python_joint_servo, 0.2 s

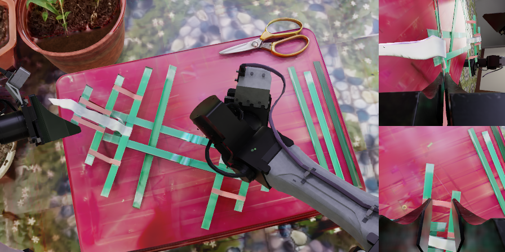R joints 47 94 65 -33 44 43, 321 -116 131, 74 -22 -64, -20 -97 11, 28. L joints 19 102 50 -23 73 5, 309 244 99, 38 -88 -29, -22 -39 89, 2. Camera 31 8 1036, 28 0 -96, -1 -100 0
right.servo_j([0.814, 1.637, 1.143, -0.574, 0.761, 0.754])
right.gripper.move(0.028)
left.servo_j([0.326, 1.783, 0.874, -0.407, 1.266, 0.094])
left.gripper.move(0.002)

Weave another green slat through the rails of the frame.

right.servo_j([0.548, 1.434, 0.994, -0.525, 0.374, 0.401])
left.gripper.move(0.000)
